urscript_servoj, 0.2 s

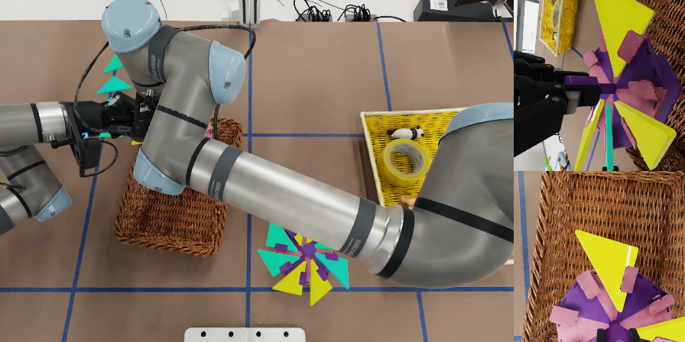R joints 33 -12 51 -90 112 -111, 528 141 159, 0 0 -100, 6 100 0, 27. L joints -44 -115 -67 -190 -109 66, 579 216 152, 39 -77 -50, -24 44 -87, 5. Camera 189 -19 812, 35 -1 -94, -1 -100 1
servoj([0.5694, -0.2030, 0.8977, -1.5719, 1.9518, -1.9311]) # right
rq_move(177) # right
servoj([-0.7745, -2.0133, -1.1766, -3.3234, -1.9071, 1.1467]) # left
rq_move(241) # left

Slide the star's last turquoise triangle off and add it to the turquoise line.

rq_move(255) # right
servoj([-0.7869, -1.9831, -1.2113, -3.3200, -1.9186, 1.1442]) # left
rq_move(255) # left
